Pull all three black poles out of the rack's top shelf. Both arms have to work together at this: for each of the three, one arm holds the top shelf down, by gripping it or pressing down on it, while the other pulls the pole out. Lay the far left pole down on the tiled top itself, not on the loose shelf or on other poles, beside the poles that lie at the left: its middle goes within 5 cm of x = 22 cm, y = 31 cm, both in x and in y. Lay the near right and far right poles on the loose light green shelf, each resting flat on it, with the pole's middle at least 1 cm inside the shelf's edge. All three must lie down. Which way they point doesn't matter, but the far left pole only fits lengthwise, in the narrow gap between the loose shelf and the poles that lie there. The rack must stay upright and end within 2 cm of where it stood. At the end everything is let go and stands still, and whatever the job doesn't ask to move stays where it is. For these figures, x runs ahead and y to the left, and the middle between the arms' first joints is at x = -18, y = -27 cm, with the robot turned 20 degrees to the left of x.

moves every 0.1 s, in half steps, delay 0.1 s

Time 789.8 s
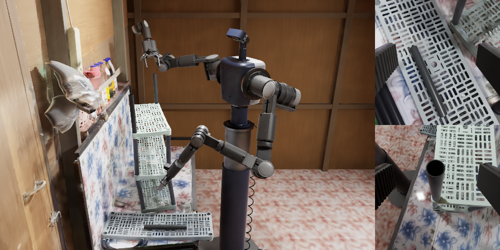C520 R447601781519576438404503473073e459608849 L470706603450580533547492588072e586671573

L497370514518532534500e504484484
L495366519519532535500e488490498
L493368536523530532500
L494372547523530530500
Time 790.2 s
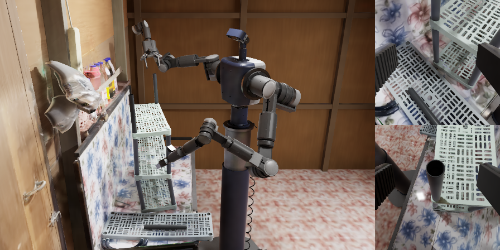C520 R447601781519576438404503473073e459608849 L470679608444559558569496572072e587667569

L495380560522530527500
L497386573523528523500
L496400588522526516500e436504541
L494410600521524514500e430508552
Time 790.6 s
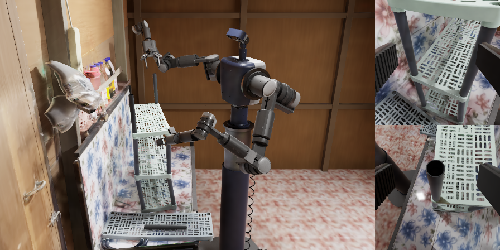C520 R447601781519576438404503473073e459608849 L470655622450538578584499554072e578665571

L486422616517520512500
L482438621512518509500
L476460627505516504500
L470476632500512500500e426496569
